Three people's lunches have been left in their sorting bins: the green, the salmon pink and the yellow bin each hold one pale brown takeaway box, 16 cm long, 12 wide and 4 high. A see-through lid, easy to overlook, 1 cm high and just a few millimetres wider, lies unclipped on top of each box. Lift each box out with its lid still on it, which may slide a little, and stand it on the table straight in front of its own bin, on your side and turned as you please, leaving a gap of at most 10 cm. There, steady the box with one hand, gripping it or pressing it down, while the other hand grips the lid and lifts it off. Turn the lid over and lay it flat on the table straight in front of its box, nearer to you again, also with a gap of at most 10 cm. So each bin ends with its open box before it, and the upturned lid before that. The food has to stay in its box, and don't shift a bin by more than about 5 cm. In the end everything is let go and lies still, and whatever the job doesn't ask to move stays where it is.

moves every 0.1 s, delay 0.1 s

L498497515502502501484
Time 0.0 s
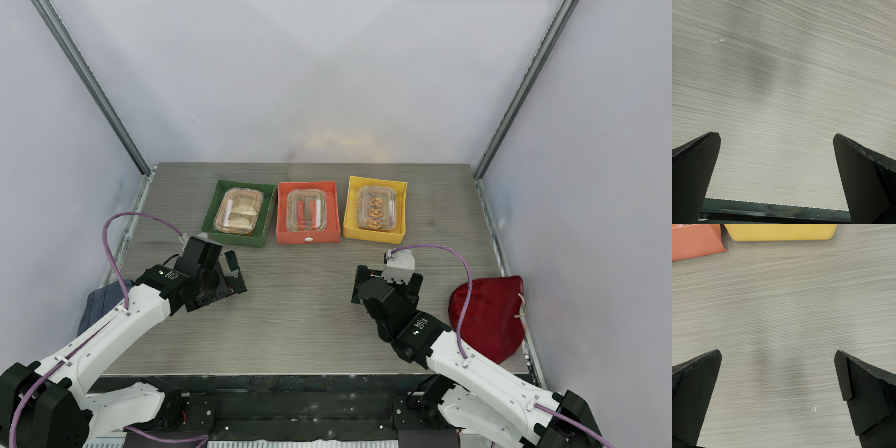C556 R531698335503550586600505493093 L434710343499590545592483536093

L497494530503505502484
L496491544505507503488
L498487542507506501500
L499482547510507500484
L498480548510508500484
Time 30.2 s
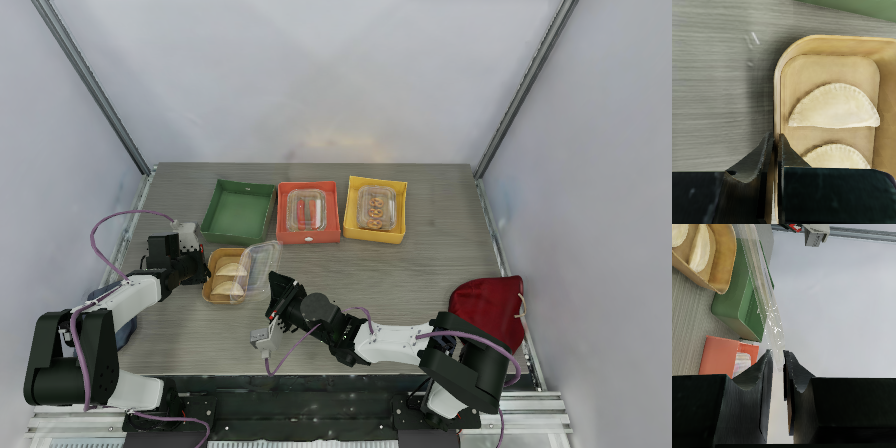C556 R471692338418523552478403509007 L416726366513579560598480504003

R501507496 L495509493497499503497
R501507496 L494509493497498503497
R501506496 L494509493497498503497
R501506496 L495509493497499503497
R501506496 L495509493497499503497
R501506496 L494509493497499503497
R501506496 L494509493497499503497
R501506497 L495509493497499503497
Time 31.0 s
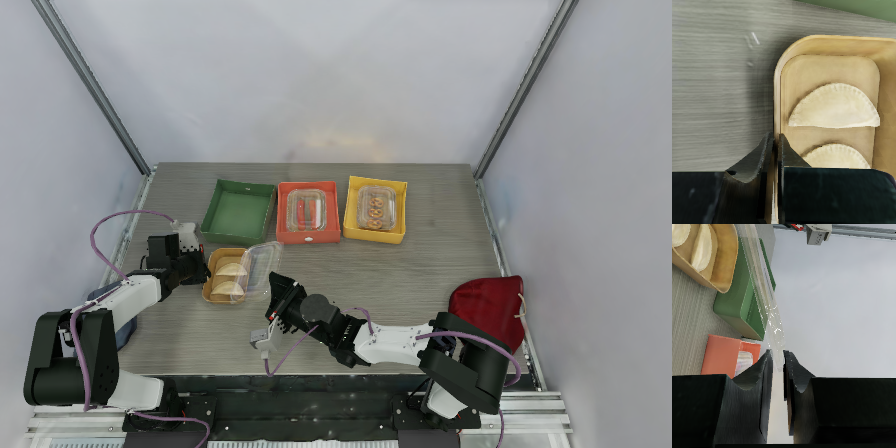C556 R471693338418524552478403510007 L416726366513579560598480504003

R501504499 L495509493497499503497
R501502501 L495509493497499503497
L494509493497499503497
L494509493497499503497
L495509493497499503497
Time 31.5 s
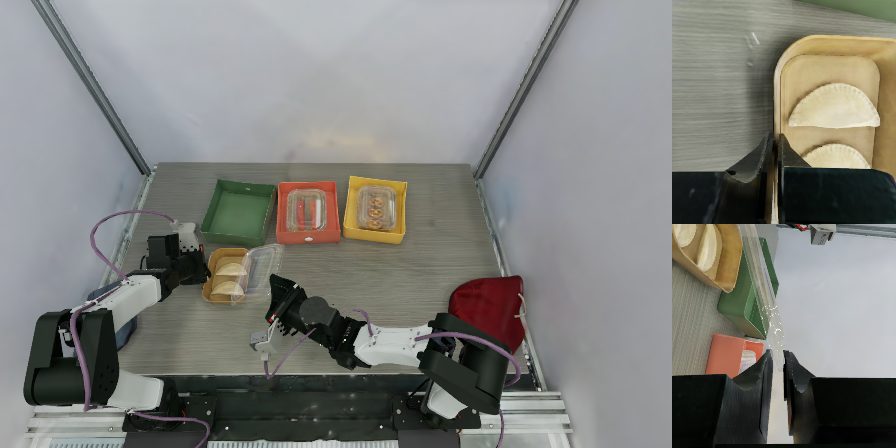C556 R472693337419524553478403510007 L416726366513579560598480504003

R499501500482504511493 L495509493497499503497
R499501500464509524493 L495509493497499503497
R499500500448513534493 L494509493497499503497
R498494501440516541493 L495509493497499503497
R496490503436517545493 L495509493497499503497
R496490503433517547493 L495509493497499503497
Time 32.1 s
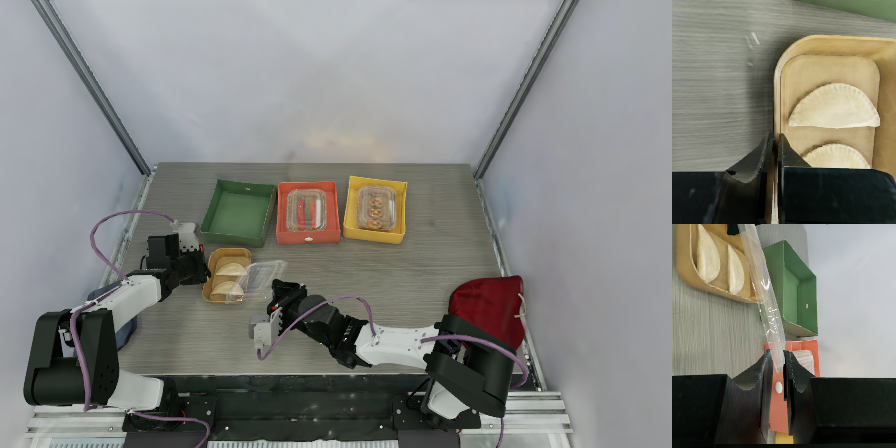C556 R472697335419526552507415553007 L416726366513579560598480504003

R496493503432517547493 L495509493497499503497
R494494500431516547493 L495509493497499503497
R492492498431515547493 L494509493497499503497
R492490498432515548493 L495509493497499503497
R492488498432515548493 L495509493497499503497
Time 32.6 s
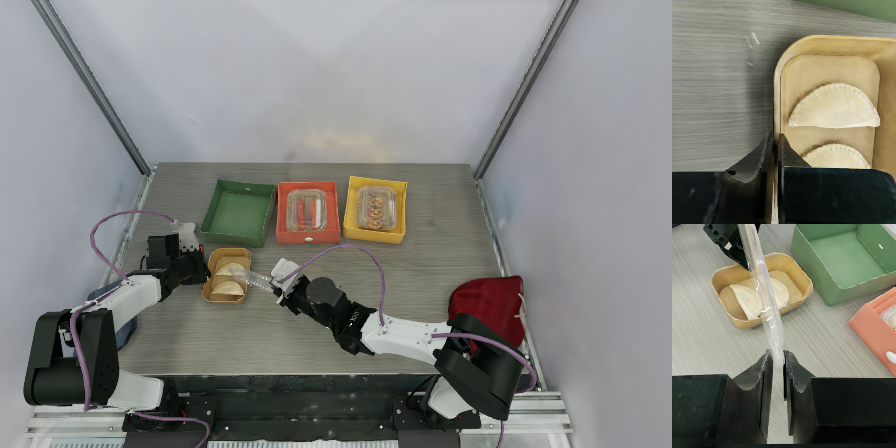C556 R472698334420525554553491584007 L416726366513579560598480504003

R491486498433516549493 L494509493497499503497
R492487498433516549493 L495507493497499503514
R493489498433516548493 L495505493497499503511
R494494499433515548493 L495503493497499503523
R495498500432515547493 L497499495498499502513
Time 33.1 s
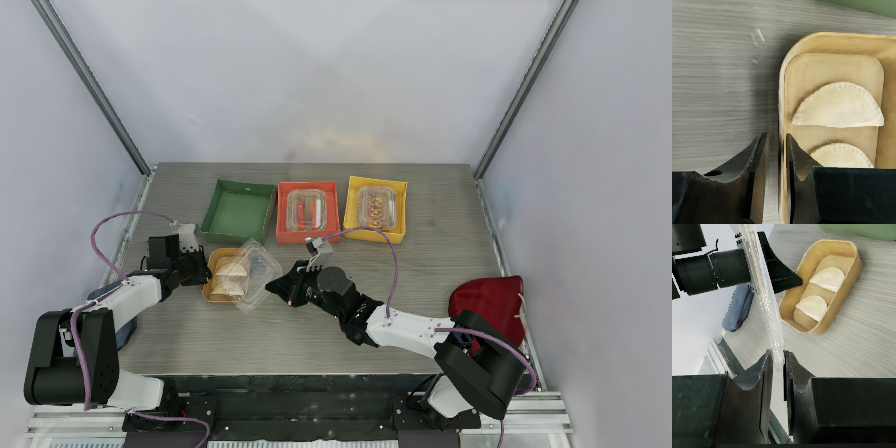C556 R470693333419522555552570549007 L415727366511579560598482506014

R488507490450514534493 L498493497498500501510
R482512481468512521493 L498487499
R477515474483511511493 L499481501
R474518471491511505493 L499474506
R477523477495514501493 L500470508
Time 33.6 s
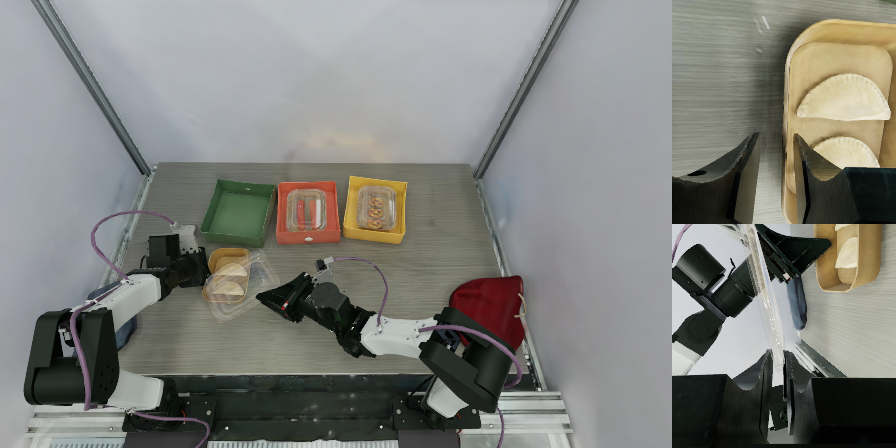C556 R464695325420525555524597491007 L414727364510582556598483507026

R480524482497516498493 L500468507
R481525483498517497493 L500463506
R480522483499517498493 L500458505
R478519485500517498493 L500455504
R478520485500516498493 L504453504
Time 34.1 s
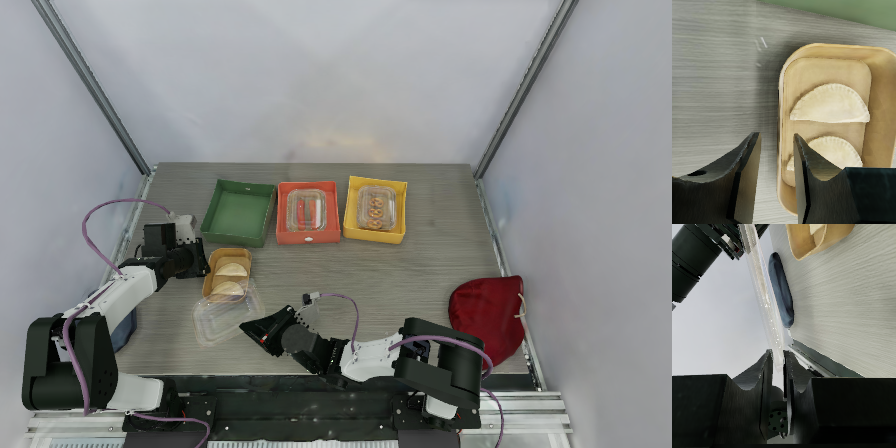C556 R455704311428531562525595483007 L414719367510582557598483507026

R479523485499516497493 L508454503502500501500
R483524488499515496493 L510460502
R489527493499513496493 L523469505503500501495
R494529499500511496493 L535476508505500501495
R497530502501509496493 L542480511506499501500
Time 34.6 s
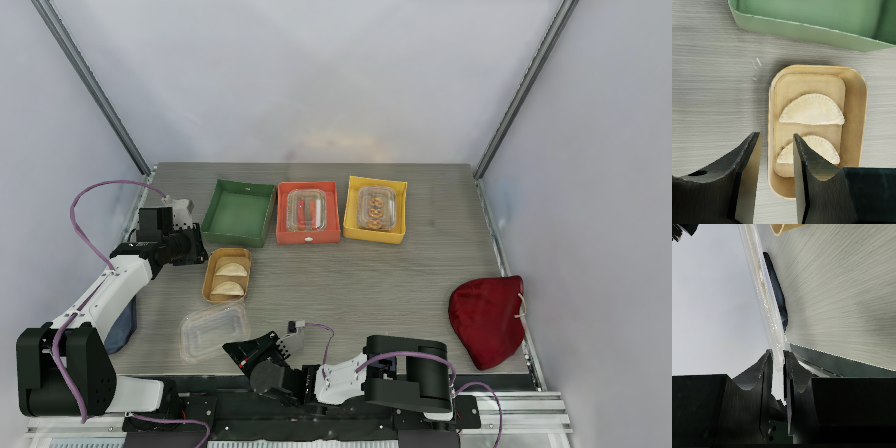C556 R446711302436533569524595477007 L417708370509581558599484507024

R498531503501506497493 L544480516508498502495
R497528503501504498493 L541480523510496502495
R496525504502503500493 L541482527511495502500
R496517504502503500493 L530484522509495501500
R496510503502502501493 L530483522510494500495
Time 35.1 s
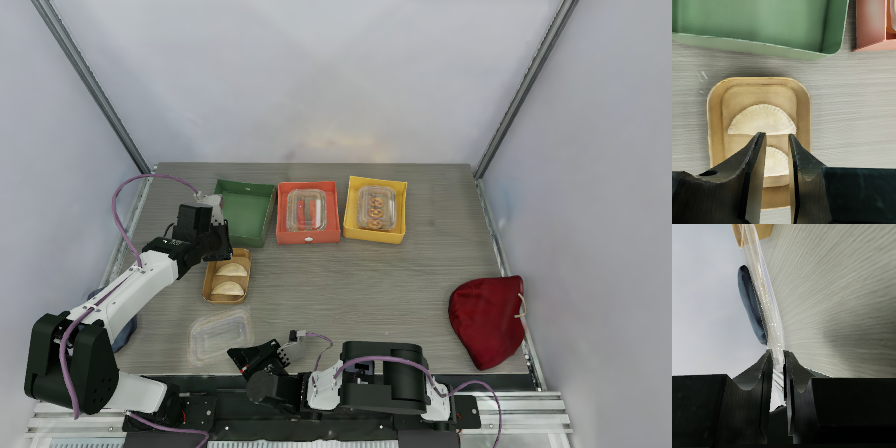C556 R446721302441536572526593475007 L435706373508578562599487504018

R496503503 L533481524510494500495
R496501503 L540480527512495501500
R497503503 L535481522510497500500
R498506502501501498514 L534482521510496500500
R498507502501501497500 L534481522510495500500
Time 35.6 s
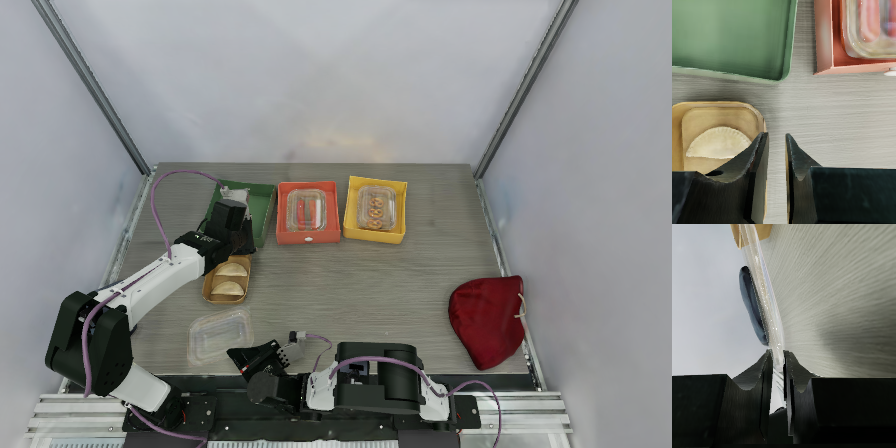C556 R445722302440534572524594475007 L448705379505575566599489504013

R498508502500501497500 L540479526512495501500
R498509503501501496492 L535482520510496500500
R498509502500501496500 L535482518510496500494
R498510502500501496504 L534481520510495500494
R498510502500501495509 L540479525511495500500
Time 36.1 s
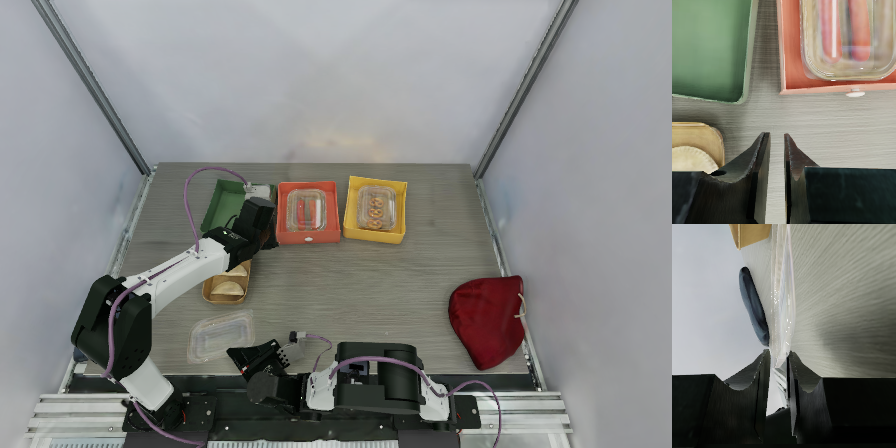C556 R445722302440535572524594474013 L460704384502570571599491506008

R498510502500501495507 L534482519510496500500
R498510502500501495511 L536483517509497500495
R498510502499500495511 L534482519509496501495
R498511502499500495508 L537480523510496500500
R498509502500500496500 L527484524508496500500
